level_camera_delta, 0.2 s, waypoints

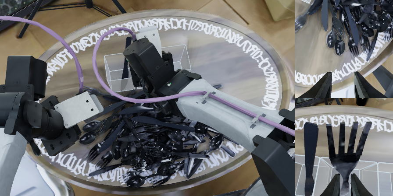R -3 690 346, -17 69 70, 97 -1 24, 12. L -164 632 145, 22 97 13, 53 -1 -85, 25. Camera 805, 0 95 33, 100 0 0

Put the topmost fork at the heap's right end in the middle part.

R500509500501500500488 L500500500500500500501
